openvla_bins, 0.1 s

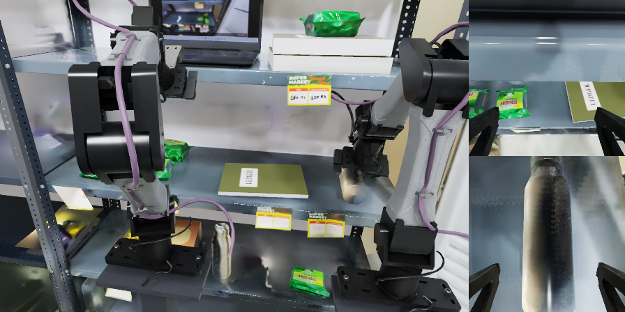R 355 50 900, 12 51 85, 98 10 -20, 90. L -149 -158 773, 15 16 98, 98 7 -16, 90. Camera 498, 2 -91 -42

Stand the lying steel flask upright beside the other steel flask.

129 130 132 128 128 128 255 128 128 128 128 128 128 255
